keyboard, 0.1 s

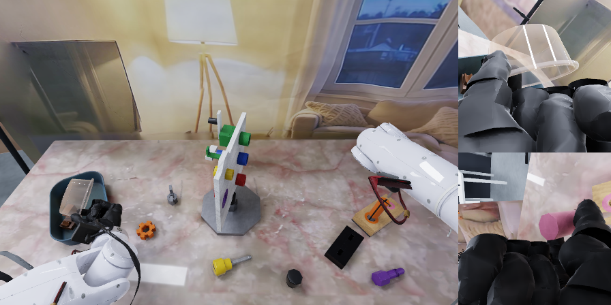R 503 559 461, 36 86 -36, -68 -3 -73, 17, tips -10 -134 178, -11 -167 180, -18 -134 104, -4 -136 98, 14 -135 95. L -406 594 351, -97 22 5, 9 21 97, 0, tips 23 148 186, 17 160 175, 1 131 108, 14 131 99, 30 132 94. Camera 720, 0 71 71, 100 0 0

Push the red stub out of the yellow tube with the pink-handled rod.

R> d1 f2 s1 x17 L> x1
